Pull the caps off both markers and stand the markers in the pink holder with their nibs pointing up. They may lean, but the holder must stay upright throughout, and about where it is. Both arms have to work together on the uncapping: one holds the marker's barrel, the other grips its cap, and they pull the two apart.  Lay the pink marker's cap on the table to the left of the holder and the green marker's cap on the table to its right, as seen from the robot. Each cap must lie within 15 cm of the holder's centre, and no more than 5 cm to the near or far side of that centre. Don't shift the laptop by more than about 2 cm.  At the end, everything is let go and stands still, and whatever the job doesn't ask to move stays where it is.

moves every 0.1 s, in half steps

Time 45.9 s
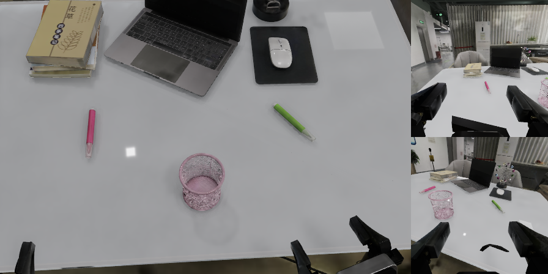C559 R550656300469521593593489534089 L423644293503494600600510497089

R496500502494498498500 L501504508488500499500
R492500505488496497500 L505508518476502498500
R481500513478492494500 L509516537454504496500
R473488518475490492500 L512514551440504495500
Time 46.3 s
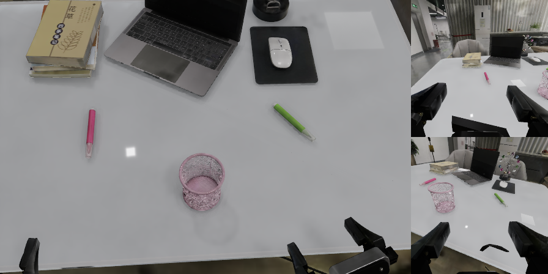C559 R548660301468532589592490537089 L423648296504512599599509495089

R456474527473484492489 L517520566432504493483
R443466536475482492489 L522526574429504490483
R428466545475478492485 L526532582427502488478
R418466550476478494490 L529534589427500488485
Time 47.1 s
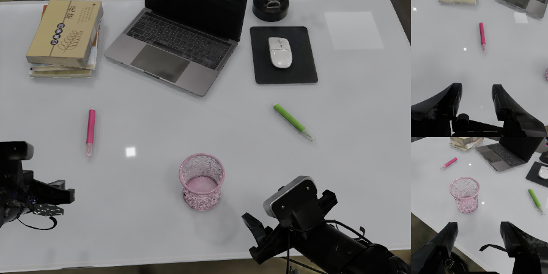C559 R524658314455562565581497559063 L430664326506582557600496495042

R399460560500486506500 L534552609444488500500
R410462553502488506500 L532550607450488502500
R433460539505492508500 L530548599458486503500
R452460528507494509500 L529544593466484503500
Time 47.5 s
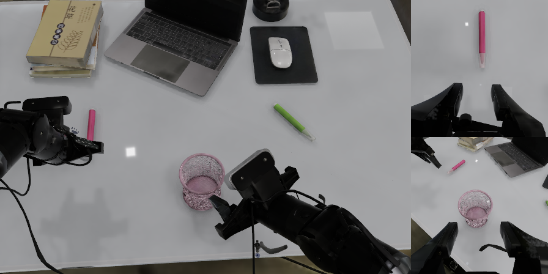C559 R512658321452564560578500563063 L435678347502595532600497503040

R473462518508496507500 L519526562478488504500
R483462511510498507500 L513510533486492503500
R489462507510498507500 L506482506494496502500
R490462505510498507500 L502460494
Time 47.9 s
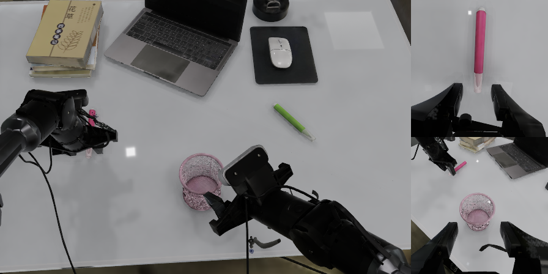C559 R510658322451564559577500563063 L437688356500597523600499507040

R492462505510498505500 L503448486
R492462505508500507500 L501446484
R494468506508500505500 L501446484
R498478502506500502500 L501446484
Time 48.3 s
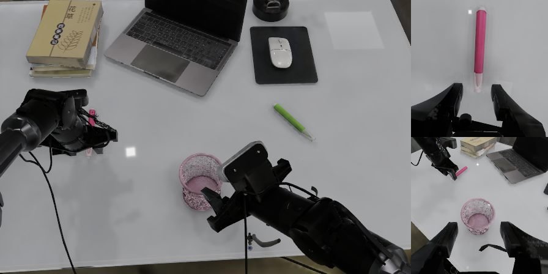C559 R509655323450562561577500564063 L437688355500597523600499507040

R500488500 L503450486
R500494500 L503460492
L500478496
L498492498
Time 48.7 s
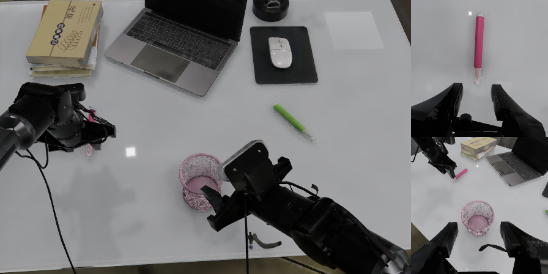C559 R509653323450560562577499564063 L438682354499597524600499507040

hold
hold
hold
hold
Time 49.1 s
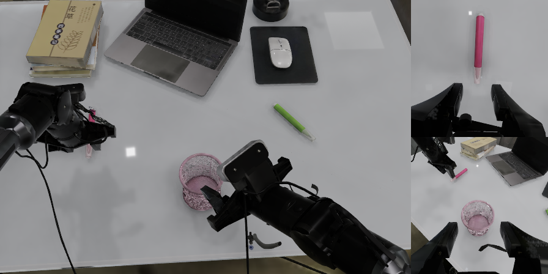C559 R509653323450561562577499564063 L438682354499597523600499507040

R498498502506494496500 L500520504
R496498506511490493500 L500540506
R489494515523482488500 L499556510500500500493
R484490523533476485500 L499570512500500502493
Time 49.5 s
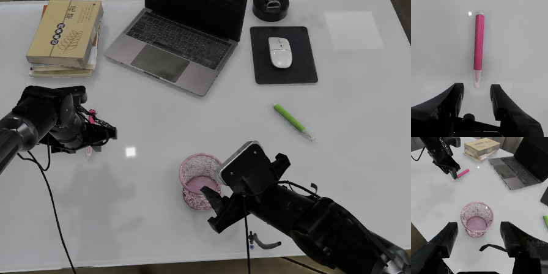C559 R508652324448558563572491568063 L438686355499597524600499507036

R480490531542472479495 L499560510500500500492
R479492534546468474495 L499546508
R479494536548464472495 L502528506
R479492538550464472500 L500518502
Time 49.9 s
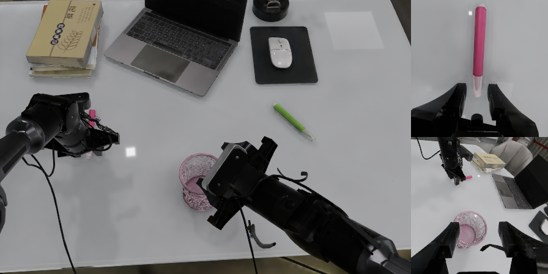C559 R504651329444551566555463575057 L438691356499597524600499507030

R477490538550464474500 L500514500
R475488538550464474500 L500512500
R475486538550464474500 L500512500
R475486538550464474500 L500512500
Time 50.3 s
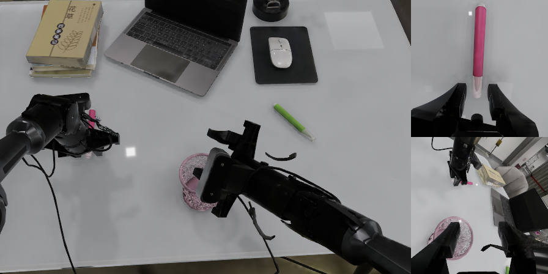C559 R500650334437542565531436571056 L438692356499597524600499507030

R477486538550464476495 L500510500498500500470
R477488538550462478495 L500508500498500500470
R477488538550462478500 L508478497498500496484
R477486538550462480500 L515454493499502490487
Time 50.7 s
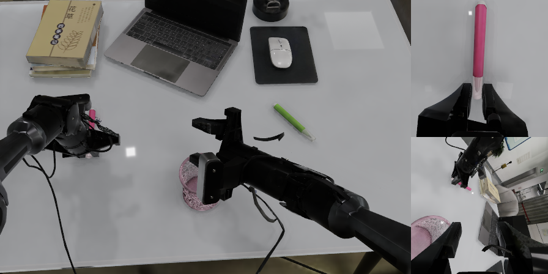C559 R496650340428535560504416555052 L438692356500597523600499507014

R479486536550462482500 L547418486500506470487
R481486537549462484500 L578384480504512450487
R481486537549462486495 L604372478507516434490
R481486537549462488495 L616374477510520425490
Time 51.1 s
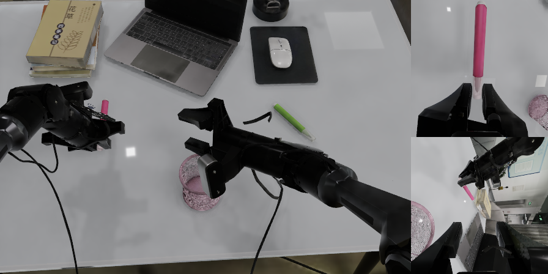C559 R491650346418530549483406529048 L450677353525594524596473502014

R483484537549462490500 L624384476512520421490
R485484537551462492500 L626392474514522419490
R487482533545468493500 L625400472514520421490
R492482529540472497500 L625402472514518421490
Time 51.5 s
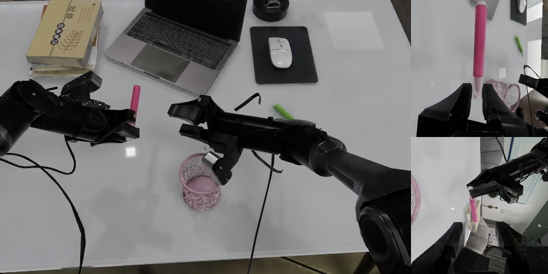C559 R488651350410526536473404502047 L465665351558577527581442491014

R496480522528482500495 L600416478511514437490
R501478518520490504495 L575428484510510451490
R505476514511500507500 L551446486507508466490
R507474513505506508500 L537458485502506476490
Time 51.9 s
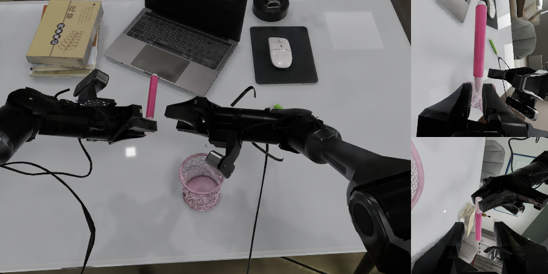C559 R486652351407524527471405485043 L476657350575560529565426485014

R509474513503508508500 L527466486499506482490
R509474515501510508500 L525468488499506484490
R509474515501510508500 L523468488499506484490
R507474513501508508500 L523468488499506484490
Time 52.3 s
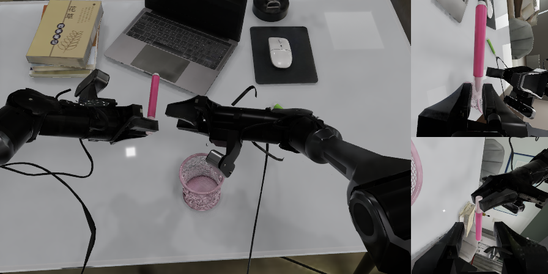C559 R486651352407524528472405485043 L476657350576559529564425484014

R505478508502506506500 L521472490499504486490
R504486504 L515480493501504492490
R502494502 L508490497
L504496498
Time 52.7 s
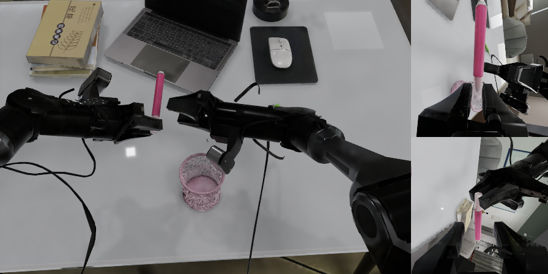C559 R487649353407521530474405485043 L479654348579555528560422483014

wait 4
R482506505498500500500 L500498502
R463510511496500502500 L500498502
R449514516496500502492 L500498500
R440518517496500502492
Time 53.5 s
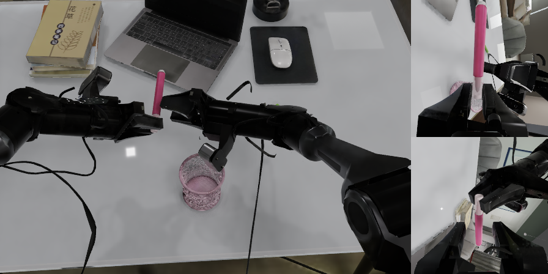C559 R483649355407520530474404486037 L479653348579554528560422483014

R453514514496500500491
R465510511498500500495
R479504506
R488502503
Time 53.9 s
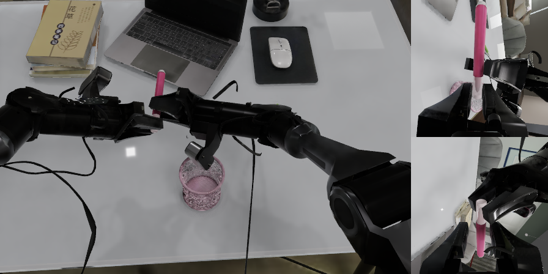C559 R478651357407521530474404486031 L479653348579554528560422483014

R492502503
R492500501
R492500501498500500470
R492500499498500500470
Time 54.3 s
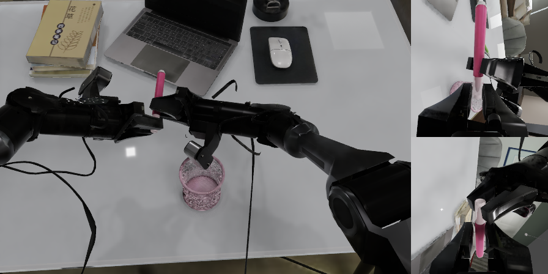C559 R478651357407520530475404486015 L479653348579554528560422483014

R494502500498500500484
R498504500498500498488
R497502508498500498488 L499502488498500498490
R499500516498500500488 L498504476
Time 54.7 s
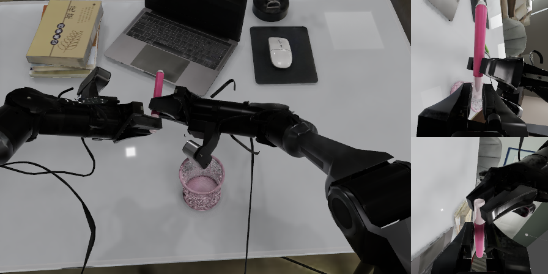C559 R477651357407521529475404487013 L478653348579555529560422484014

R502498530 L498510450
R507494545 L504514426
R516492557500508500490 L509518410498508498490
R528490574498516500490 L516520397496514498490
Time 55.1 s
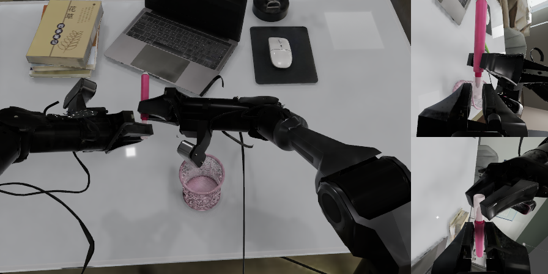C559 R473650358405520523476404484013 L476654342577554534561422487014

R538492581496522500490 L524522402496522500490
R525496546498510500490 L513514441498512500490
R511494517 L502512478
R506492504 L499514492
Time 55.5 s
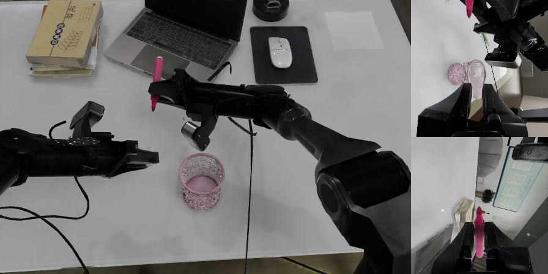C559 R476651366407521529475404488013 L478654331579554528559421483014

R508492503 L498516496
R508490503 L498516498
R508490503 L498516498
R508490503 L498514498
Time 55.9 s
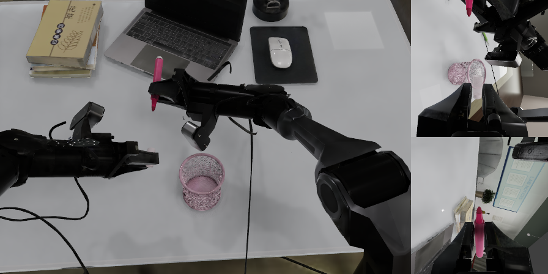C559 R476651366407521529474404488013 L478654331579554528559421483014

R508492503 L498514500
R506492500 L498512500
R502490500 L500510500
R500492498 L500508500
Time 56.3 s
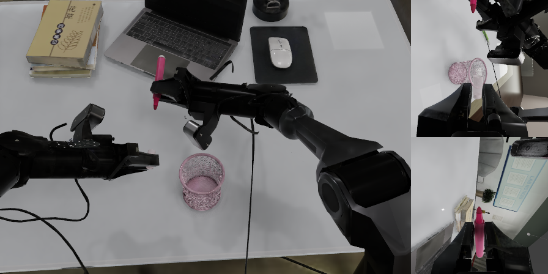C559 R477651367407521530474404488013 L478655331579554528559421483014

R500494498 L500504502
R500496498
hold
hold
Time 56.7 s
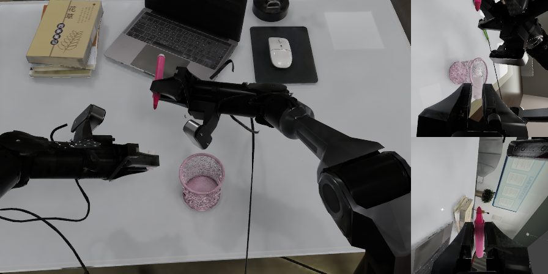C559 R477650367407521530474404487013 L478656331579554527559421483014

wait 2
R504498494490510503490 L496506498497500510490
R509496487477518508490 L494514496495502518490
R516494475457534517490 L489528493491500535490
R519496467440546523490 L485540491490500551490
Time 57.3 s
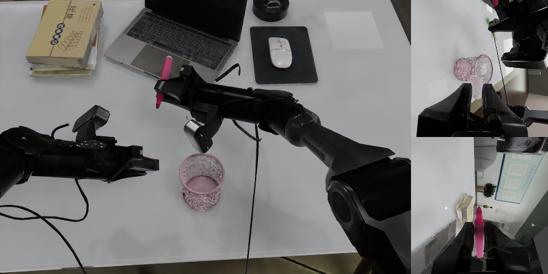C559 R480648365409520536477403497013 L478658330576561524565425485014

R521496460430552529490 L481550492491496562490
R522496456425554532490 L476554494497492566490
R526498454425552536490 L474556500505490567490
R526502452425552538490 L474558504511488565490
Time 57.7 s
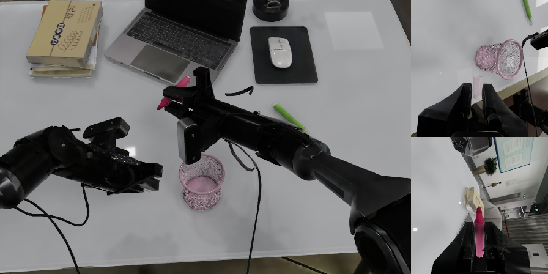C559 R484644357421523557503409541013 L475668324548586517588454489014

R526506452427548540490 L473562510521490562490
R524506450426546542490 L473566514527492560490
R522508448426544544490 L477574518530496552490
R522510448428542547490 L479580518530500547490
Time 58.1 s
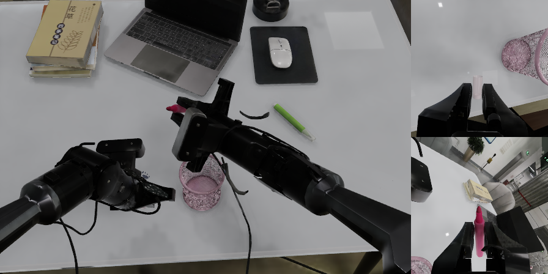C559 R489641351432528568535431564013 L472678321520596521598482490014

R520514447428538549490 L486570521528504532490
R520516447430536549490 L494558524525508520490
R516524449430534549490 L500538526521510510490
R516530451432532549490 L506526525516508503490
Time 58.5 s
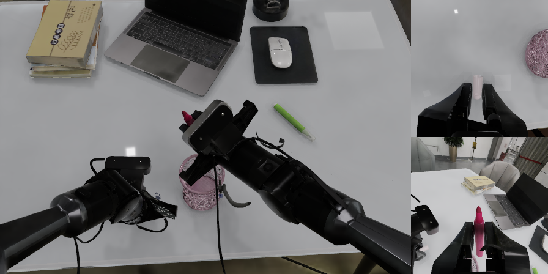C559 R494639342440536572567474569013 L469690320505596526600497491014

R507570466451522532490 L506512525514510501490
R497608482473510516490 L508506525514510501490
R490620493492500501490 L506500523514510501490
R486614501500496496490 L506496523514510501490
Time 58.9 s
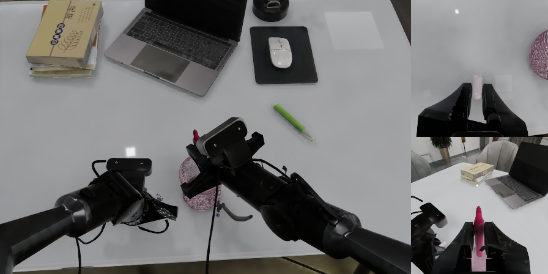C559 R497652338443543570579502562013 L469692321504596526600498491014

R484590501504494494490 L506498523514510501490
R484574499504492494490 L506496523514510501490
R484562497504492494490 L506498523514510501490
R484556497504490494490 L505498518512510501490
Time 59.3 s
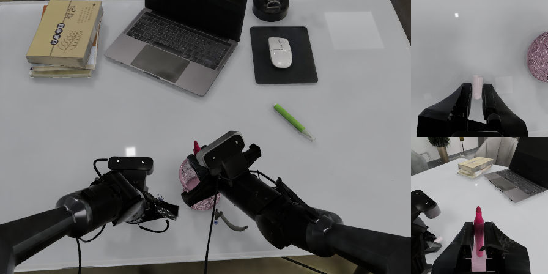C559 R497661339444542571579502561013 L470692322505595530599499489014

R484548495504490494490 L503498512508508501490
R485540493504490494490 L500498506504504500490
R485532491502490494490
R485526491502490494490
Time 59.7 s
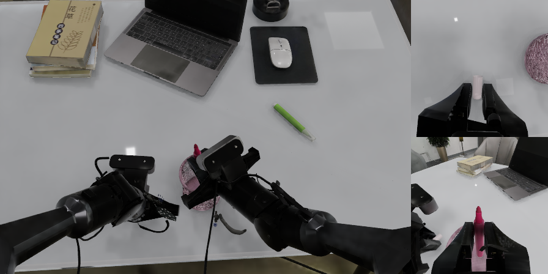C559 R497664339444542572580502561013 L470692324505595532599499487014

R485524491502490494490
R485522491502490494490
R485522491502490494490
R485524491502490494490
R487518491502490494490
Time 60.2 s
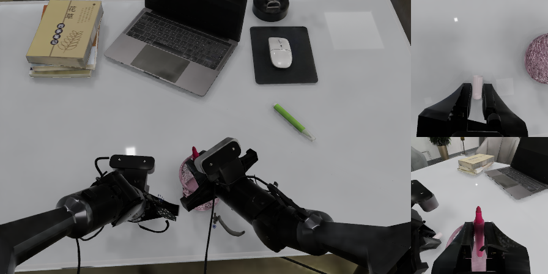C559 R497666339444542571579502562013 L470692324505595532599499487014

R490510493502492496490
R494504498
R498502500
hold
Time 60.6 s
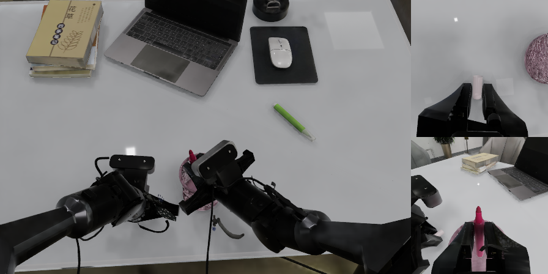C559 R495667338442543569576500565013 L470692324505595532599499487014

hold
hold
R502500500500500500514 L500500498500500500514
R502500500500500500510 L500500498500500500511
R500500500500500500507 L500500500500500500508
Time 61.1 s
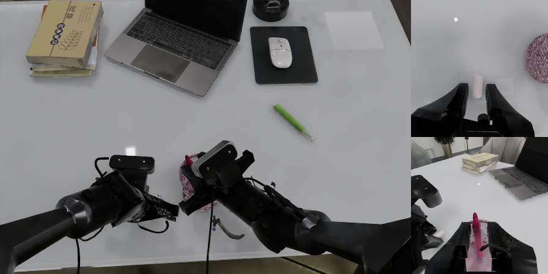C559 R495667338442543569576500565023 L470692323505595532599499487023

hold
R507474492 L500484496
R513448487 L501466490502502498500
R543432491497506490500 L509432483511512491500
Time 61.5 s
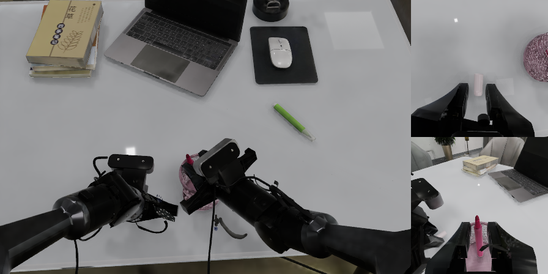C559 R496662336442542569576499565023 L470689323506594533599499486023

R570428497492510477500 L518406475519520483500
R608462526483516461500 L532396474532532476500
R632496550474520450500 L544396479540540471500
R646530563462520445508 L553402488549544468519
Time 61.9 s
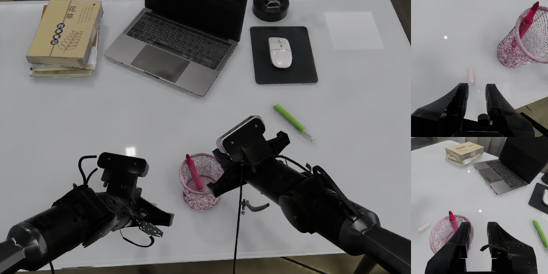C559 R514657341458559569581489558025 L473674318523586545594492468028

R649544564456516442508 L557408494553544468519
R648554564448512452514 L560412499559542468529
R648562560441510459510 L562414503562540471520
R646566558438502467505 L560418505560534473510
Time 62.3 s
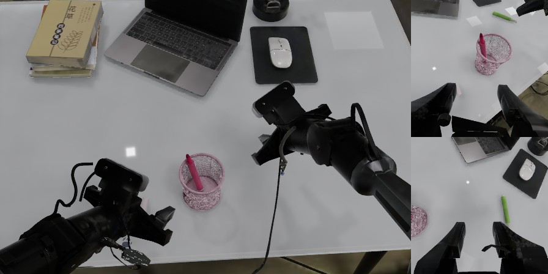C559 R535663353481580557582481554040 L478664316543570557584492447060

R640566551436498477500 L558422506558530476500
R629572546439492487500 L547434510548522482500
R617574539442490495500 L539444511537514483500
R577566520456490503500 L527456512523506484500
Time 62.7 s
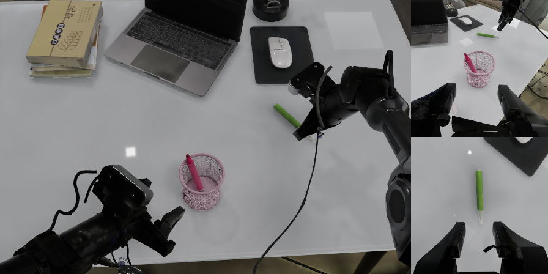C559 R561677366491595529580489560040 L484658316556553564575501434061

R542552503467492505500 L521464512515502485500
R509526487479494506500 L519466514511502487500
R494504479485496507500 L519468514511500487500
R490492477489496507500 L519468514511500487500
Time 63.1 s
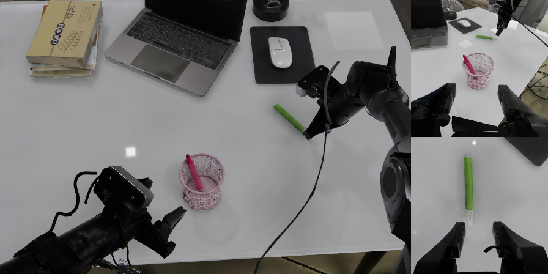C559 R565683369491597522578493562040 L484658316557552564574502433061

R490486475489498507500 L517468513509500487500
R492488475489498507500 L515474511507500489500
R492488475489498507500 L511480509505500492500
R492488477490498505500 L508486507
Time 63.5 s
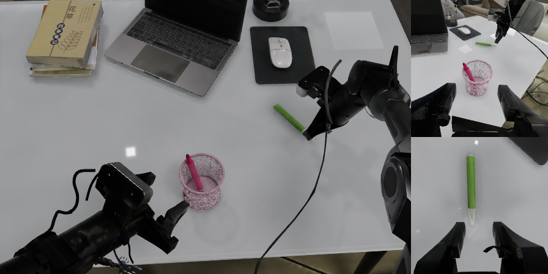C559 R565683368489597521578496562040 L486654317559547566574500433061

R493490483494498504500 L504494504
R497492490
R498496494
R498500496
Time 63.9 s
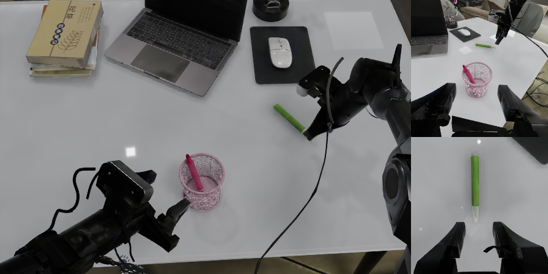C559 R564682366487597518578498563040 L486653317559546566574500433061

R500502496
hold
hold
R496522496 L502498504506502504500
R492542495 L505492510513506507500
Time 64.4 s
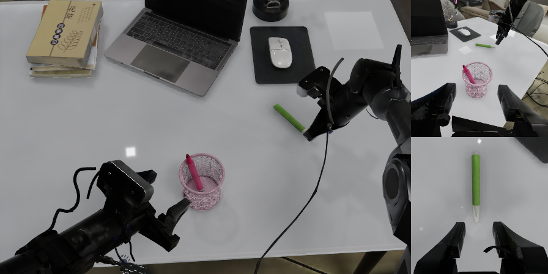C559 R564682366487598518578499563040 L486653318559546566574500433061

R490558499498500500494 L510482521525512512500
R488566505500500500494 L514474529535516515500
R488558505498500500493 L517468539545522520500
R488544505 L517464545550524522500
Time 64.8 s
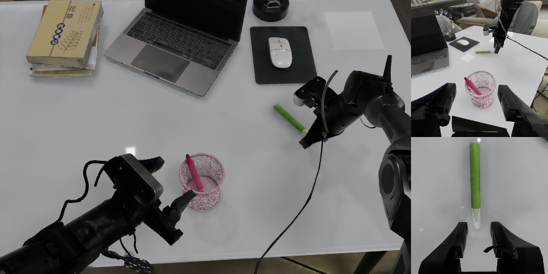C559 R564690366487598518579499562032 L489650323563539568566519428061

R490528503 L518462550552526524494
R494518502 L518462550554526524494
R494512502 L518464550554526524495
R494512500 L518466548554526524500
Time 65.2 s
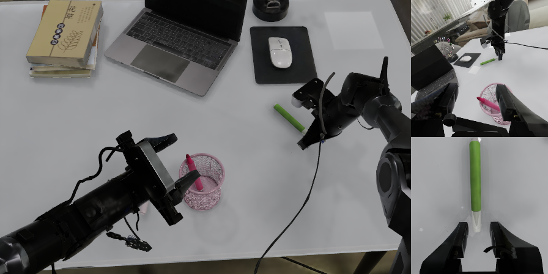C559 R563691366487598518578499562031 L493647330568530567552544427055

R494512500 L518466548554526522500
R494512500 L518466550554526522500
R496510500500500500469 L518468550555526520500
R496508500500500500469 L516470549555526520500
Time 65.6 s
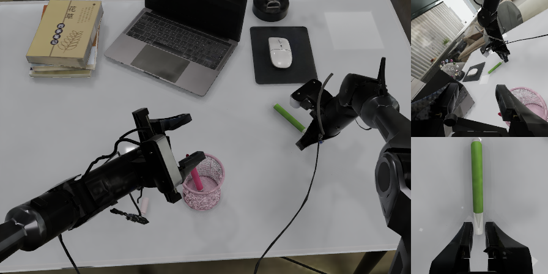C559 R563692366487598518578499562016 L497644338576522561532570436054

R490480495500504504484 L514472547553528518495
R483452489499508508488 L514472547553528518495
R450410478500522524488 L512472547553526516500
R416376471499534540488 L512472547553526516500
